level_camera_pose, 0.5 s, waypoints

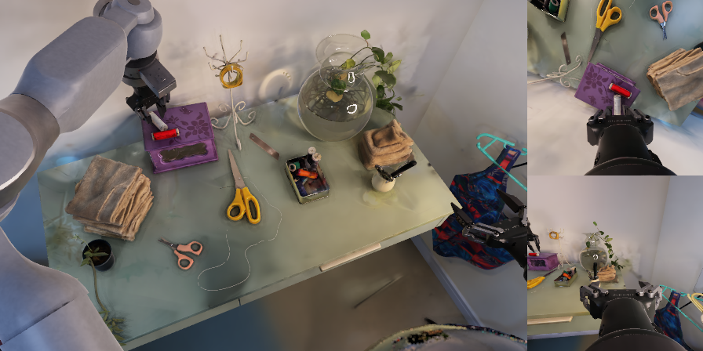R 425 717 395, -29 26 92, 95 0 30, 102. L -244 728 600, -8 98 17, -73 5 -68, 28. Camera 846, 0 85 53, 100 0 0
R606679349471526592595500530102 L439682400492598517427505432028

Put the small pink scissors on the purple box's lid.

L439676400492598517427506432031
